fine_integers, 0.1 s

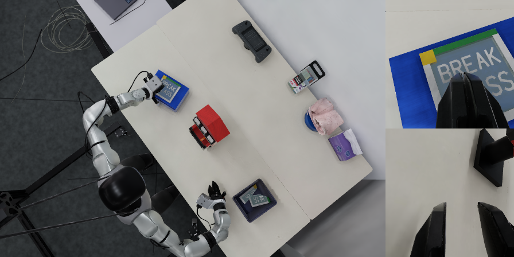R 275 -178 93, 29 77 -58, 73 22 65, 24. L 360 302 101, 77 -1 -63, 0 -100 0, 0. Camera 229 -99 1504, 9 12 -99, 80 -60 0
27486,-17776,9259,-12875,-23465,-13741,2442,36032,30246,10072,28332,-31,13452,0

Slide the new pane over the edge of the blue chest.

27492,-17784,9272,-12874,-23473,-13725,2446,35254,31908,9697,28662,25,12562,0
